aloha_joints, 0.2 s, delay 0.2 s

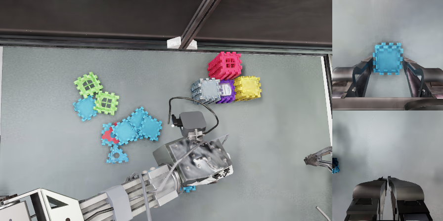R joints -44 -28 58 21 40 32, 133 -256 105, 8 43 -90, 2 -90 -43, 0. L joints 18 33 -4 -11 62 -75, 111 11 35, -19 -1 -98, -7 100 0, 49. Camera 144 192 713, 16 -20 -96, -5 -98 20
[0.308, 0.574, -0.067, -0.190, 1.086, -1.303, 0.89, -0.764, -0.490, 1.015, 0.368, 0.693, 0.562, 0.00]

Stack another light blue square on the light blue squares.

[0.302, 0.575, -0.055, -0.193, 1.079, -1.297, 0.77, -0.764, -0.490, 1.015, 0.368, 0.693, 0.562, 0.00]
